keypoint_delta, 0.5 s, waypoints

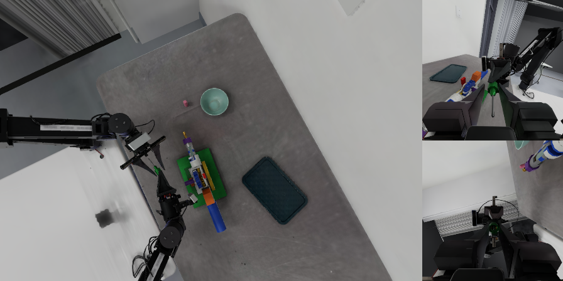R -169 708 -36, -28 -2 96, -26 96 -6, 19. L -177 710 -23, 61 11 -78, -75 -22 -62, 28. Camera 936, 0 99 11, 100 0 0

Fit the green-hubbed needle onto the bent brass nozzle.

R499499500495519500504483502 L501498500518505515477493480
